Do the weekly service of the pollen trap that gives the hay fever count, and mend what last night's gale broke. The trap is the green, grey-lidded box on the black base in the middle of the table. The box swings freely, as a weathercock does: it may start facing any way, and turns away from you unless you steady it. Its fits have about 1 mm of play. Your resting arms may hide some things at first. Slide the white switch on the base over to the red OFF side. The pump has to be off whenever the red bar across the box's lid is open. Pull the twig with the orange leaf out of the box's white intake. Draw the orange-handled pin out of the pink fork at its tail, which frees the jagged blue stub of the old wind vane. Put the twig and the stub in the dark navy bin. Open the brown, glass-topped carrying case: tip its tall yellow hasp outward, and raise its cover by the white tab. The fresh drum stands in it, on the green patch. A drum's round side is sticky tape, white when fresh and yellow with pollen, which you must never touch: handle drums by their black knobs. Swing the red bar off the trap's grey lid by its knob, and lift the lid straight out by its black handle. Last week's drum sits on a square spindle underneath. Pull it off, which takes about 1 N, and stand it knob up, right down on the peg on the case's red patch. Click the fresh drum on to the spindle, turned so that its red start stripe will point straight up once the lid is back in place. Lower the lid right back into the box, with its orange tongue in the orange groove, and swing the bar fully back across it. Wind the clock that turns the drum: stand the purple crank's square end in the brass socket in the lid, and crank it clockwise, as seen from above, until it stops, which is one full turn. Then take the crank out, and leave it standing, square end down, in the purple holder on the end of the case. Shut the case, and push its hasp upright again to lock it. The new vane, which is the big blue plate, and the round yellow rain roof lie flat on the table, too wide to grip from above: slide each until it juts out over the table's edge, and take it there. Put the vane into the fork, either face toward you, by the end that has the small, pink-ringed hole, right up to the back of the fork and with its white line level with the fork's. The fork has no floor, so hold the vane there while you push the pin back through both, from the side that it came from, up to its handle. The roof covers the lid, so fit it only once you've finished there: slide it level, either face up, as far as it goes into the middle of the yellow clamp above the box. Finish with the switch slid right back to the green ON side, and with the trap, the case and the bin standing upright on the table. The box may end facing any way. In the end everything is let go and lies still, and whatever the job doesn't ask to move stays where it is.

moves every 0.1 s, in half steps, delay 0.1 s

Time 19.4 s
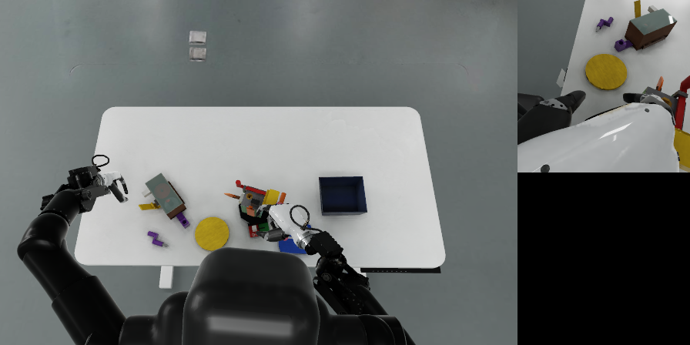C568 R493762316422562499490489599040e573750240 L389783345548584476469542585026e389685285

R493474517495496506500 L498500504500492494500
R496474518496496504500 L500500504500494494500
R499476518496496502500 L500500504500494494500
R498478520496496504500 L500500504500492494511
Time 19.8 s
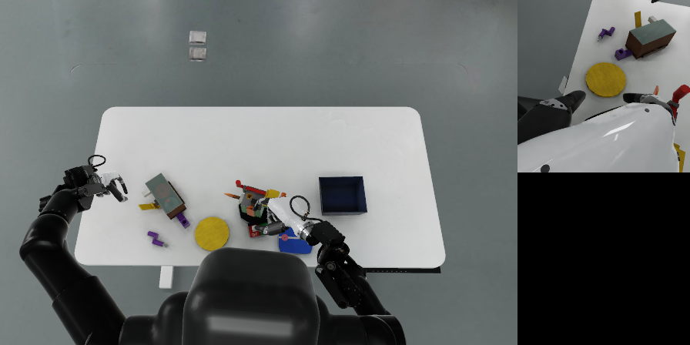C568 R491756319420559494486492599040e569751245 L388783345553582477466545583026e389686285

R496482526496496504500 L502502504498492494511
R496484526496496502500e514486549 L502502504498492494507
R496482526496496502500e522482550 L504502504500492494500
R500486528496496500500 L502502504500492494500
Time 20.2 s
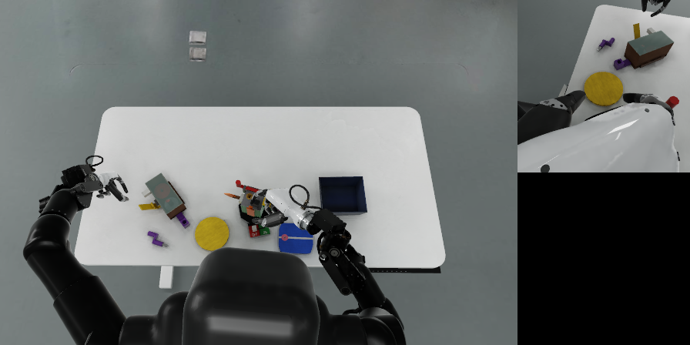C568 R490752323418556489483495598040e569750253 L389783345558579479464548580034e389688285

R498484528496496502500 L502502504500492494500
R496482528496498502500 L502502504500494494500
R496482526496496502500e524472544 L502502502498494494500
R496490528496496502494e532468544 L504504504499492492511
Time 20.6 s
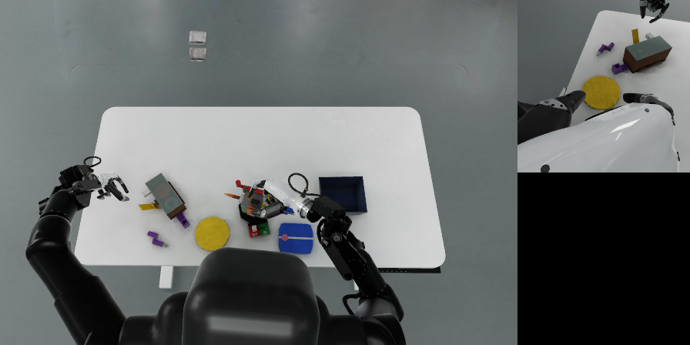C568 R488749327417554484479498598039e570747262 L389784346562576481462550578035e389689285

R503504534498498498494 L506504503499492492511
R499504532 L506504503498492494506
R496502530498498502500 L506504505498490494500
R494502531e508480527 L506506503499492492500
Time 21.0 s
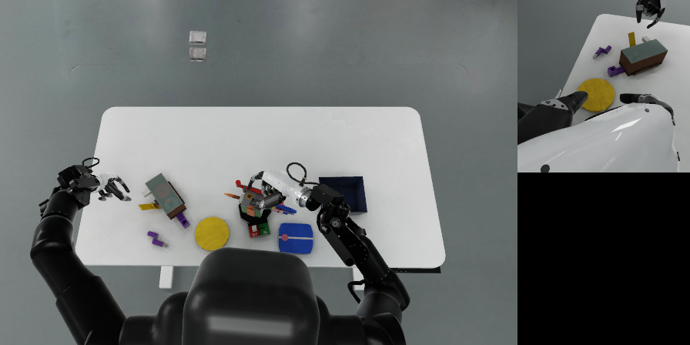C568 R487748333417553481477499597033e573743269 L390784346567573484460553574043e390692285

R494504531498498502500e510476529 L506506501500492494500
R499504532 L506504503498490494500
R500502524498500500500 L506502503500494496500
R499510518 L506504503500494494505
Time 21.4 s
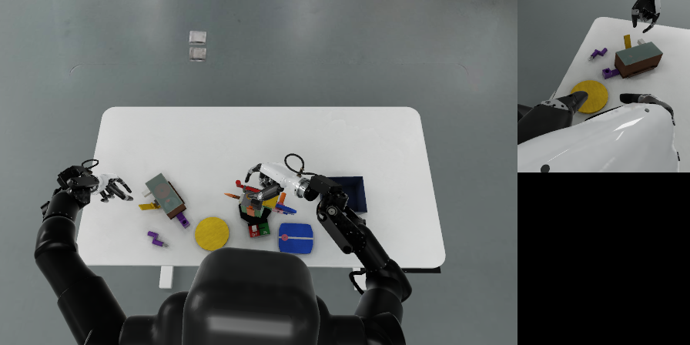C568 R486749339417552479475500597033e573740273 L391785346571570488458556571043e390694286

R497518518 L508506503499492492505
R500524520 L508508503497490492500
R500522520 L510508501497490492500
R500522522e501490512 L510508503497490492500
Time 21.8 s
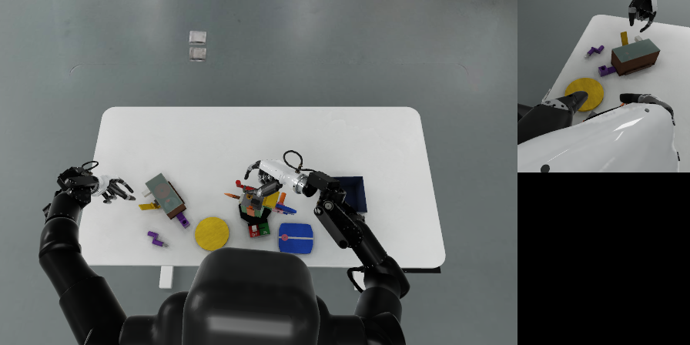C568 R485752342417551478475500597033e572739275 L392786347575565491457559568045e391696286

R498522522498500500500e501490514 L510506503497490492500
R503514516 L506504501500494496500
R503514514 L508506501500494494500
R501518514 L510506503499492492500
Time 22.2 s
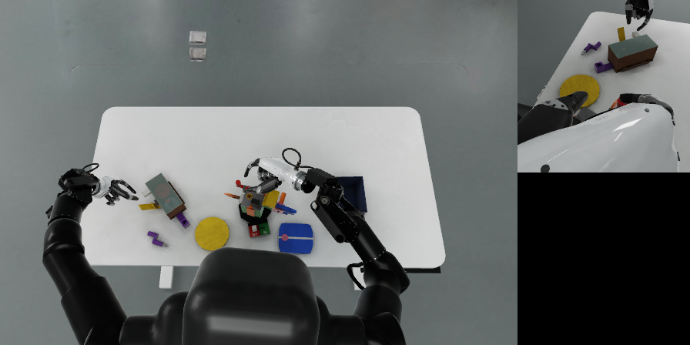C568 R485756345417551478474500597033e572738277 L394788347578562495456562565045e392699286

R501520514 L510508503498490494500
R501518512 L510508503498490494500
R499516512 L510506503499492492500
R501516512 L510506501500494494500
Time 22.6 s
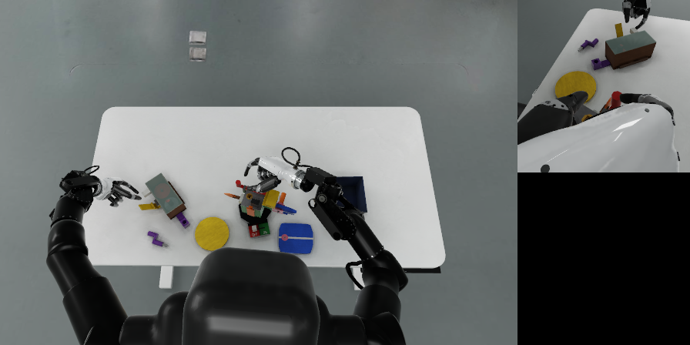C568 R485759347417551478474500597033e571738278 L395789348582558499455565561045e392701286

R501512510 L506506501498494496500
R501512510 L506504503500496496500
R501510508 L508504503500496496500
R503510508 L508502503500496496500
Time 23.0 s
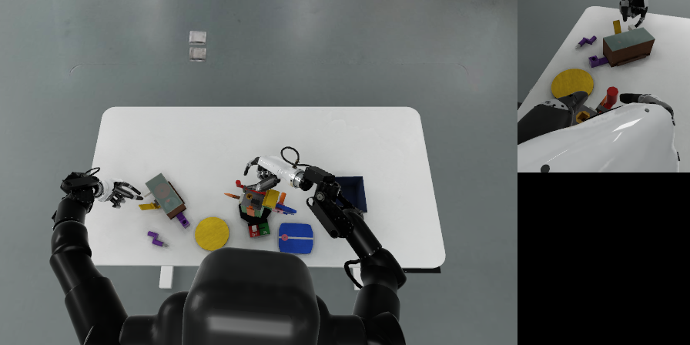C568 R484761349417551478474500597033e570738278 L397790348583555502454567558045e393703286

R503510508 L506502501500496496500
R501510508 L504502502
R500508506 L504502502500496498500
R502506506 L504502504
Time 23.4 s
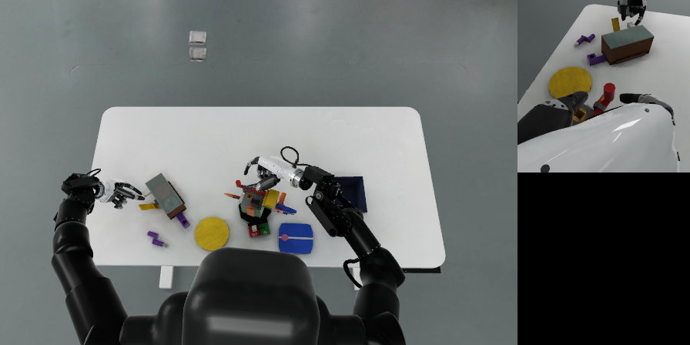C568 R484763350417551478474500597033e569738279 L398791348584554503454568557045e394704286

R502506506 L504500502500498498500
R502508506 L504500502500498498500
R500508506 L504500504500498496500
R502506506e505492508 L504502504
